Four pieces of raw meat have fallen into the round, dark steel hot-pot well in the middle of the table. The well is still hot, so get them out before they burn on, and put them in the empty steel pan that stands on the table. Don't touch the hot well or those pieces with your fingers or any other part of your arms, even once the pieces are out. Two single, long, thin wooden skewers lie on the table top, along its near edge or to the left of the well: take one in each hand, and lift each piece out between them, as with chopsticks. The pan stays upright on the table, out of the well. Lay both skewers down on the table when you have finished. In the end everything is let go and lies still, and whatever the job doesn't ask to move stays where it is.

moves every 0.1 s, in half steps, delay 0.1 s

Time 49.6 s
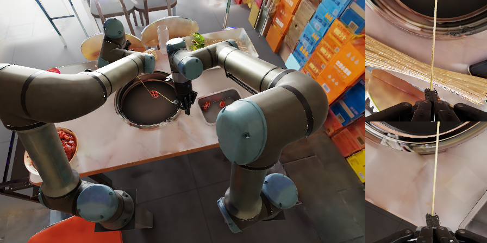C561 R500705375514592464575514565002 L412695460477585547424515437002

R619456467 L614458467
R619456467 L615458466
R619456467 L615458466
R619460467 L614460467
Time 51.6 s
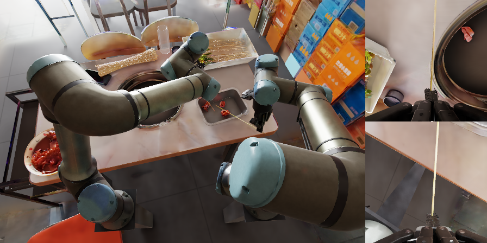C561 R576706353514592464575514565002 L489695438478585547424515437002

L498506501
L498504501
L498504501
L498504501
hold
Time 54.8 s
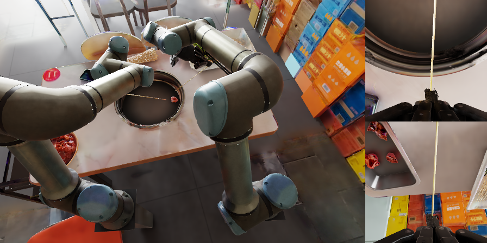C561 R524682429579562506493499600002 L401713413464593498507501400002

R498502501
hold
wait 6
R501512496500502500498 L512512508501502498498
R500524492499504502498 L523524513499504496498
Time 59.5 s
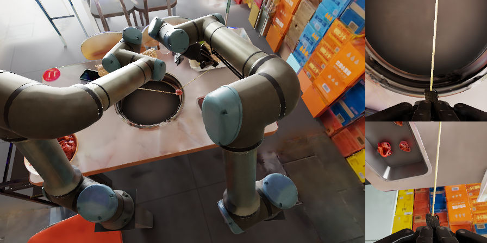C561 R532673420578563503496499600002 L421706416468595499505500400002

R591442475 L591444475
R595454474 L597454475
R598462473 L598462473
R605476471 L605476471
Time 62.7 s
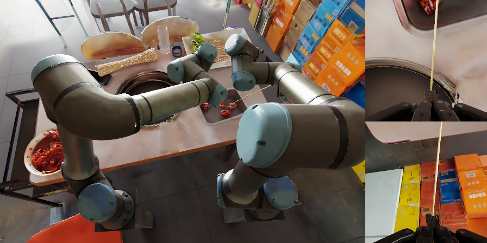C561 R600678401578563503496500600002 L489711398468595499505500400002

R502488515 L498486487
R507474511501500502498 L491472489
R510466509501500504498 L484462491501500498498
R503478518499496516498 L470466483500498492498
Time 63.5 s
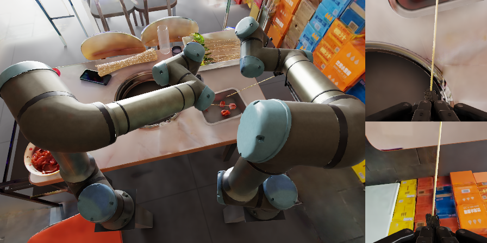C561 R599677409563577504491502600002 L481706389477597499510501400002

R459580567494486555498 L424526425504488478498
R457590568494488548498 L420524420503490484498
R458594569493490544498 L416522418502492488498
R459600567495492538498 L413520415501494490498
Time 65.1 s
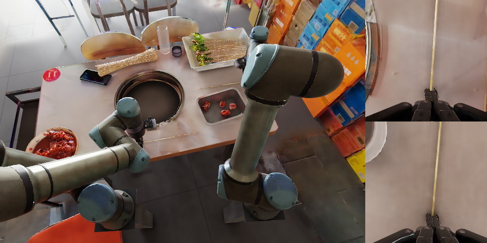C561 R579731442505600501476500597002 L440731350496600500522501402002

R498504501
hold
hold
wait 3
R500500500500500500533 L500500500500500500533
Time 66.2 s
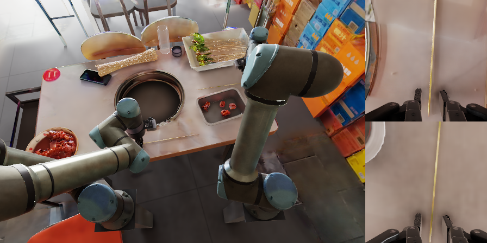C561 R578732442504600501476500597033 L440731349495600500522501402030

R499468502 L501470502
R501446502 L501450502
R501432502 L502434501
R501410502 L501414502
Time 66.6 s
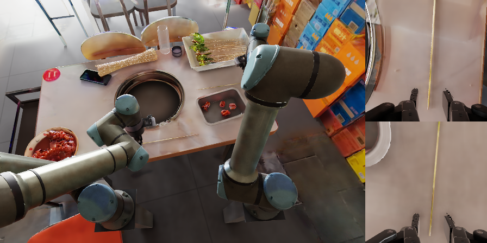C561 R578726442504600501476500597035 L440725350495600499521500402035

R500400500 L502404501
R500402500 L501404502
R500412500 L502414501
R501438502 L501440502
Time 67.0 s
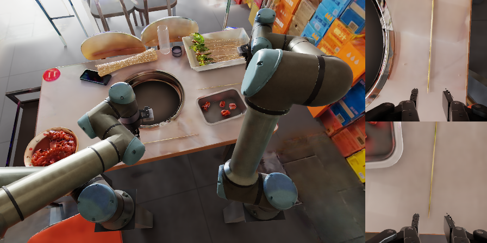C561 R578709442504600501476500597035 L440708350495600500521501402035

R502456501 L500458500
R500480500 L500482500
R500488500 L500490500
R500496500
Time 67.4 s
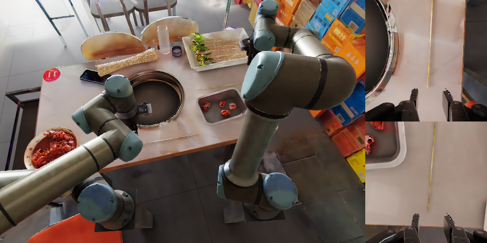C561 R578702442504600501476500597035 L440702349495600500521501402035

R500496500
R500496500
hold
hold
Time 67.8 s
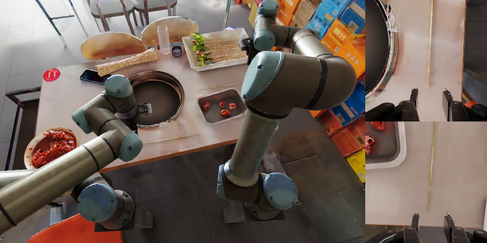C561 R578702442504600501476500597035 L440702350495600500521501402035

hold
hold
hold
hold
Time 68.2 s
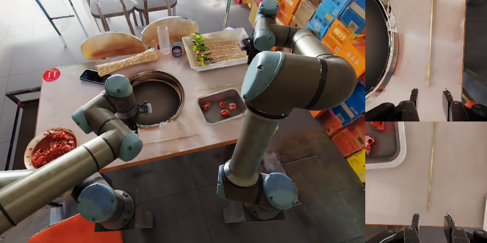C561 R578702442504600501476500597035 L440701350496600500522501402035

hold
hold
hold
hold
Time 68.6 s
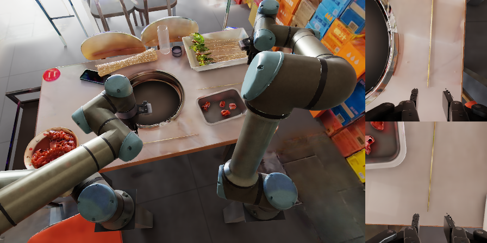C561 R578702442504600501476500597035 L440701350496600500522501402035

done
